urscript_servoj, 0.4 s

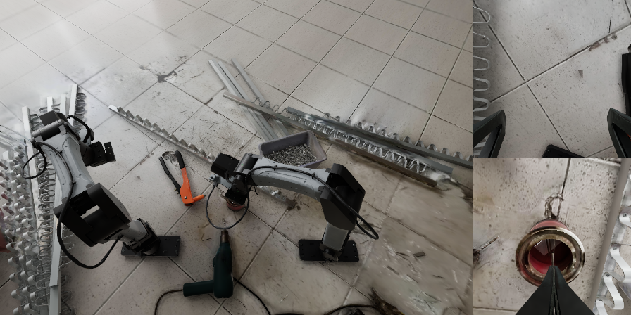R joints 63 103 78 -57 1 -3, 168 10 87, 9 11 -99, 91 -42 3, 1. L joints 39 81 78 -74 3 13, 225 480 193, 21 10 -97, 43 -90 0, 98. Camera -154 0 911, 50 2 -87, 3 -100 0
servoj([1.0941, 1.8034, 1.3686, -0.9999, 0.0255, -0.0482]) # right
rq_move(253) # right
servoj([0.6772, 1.4118, 1.3699, -1.2950, 0.0563, 0.2286]) # left
rq_move(2) # left

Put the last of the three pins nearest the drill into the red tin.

servoj([1.0848, 1.8003, 1.3766, -0.9917, -0.0106, -0.0660]) # right
rq_move(255) # right
rq_move(0) # left
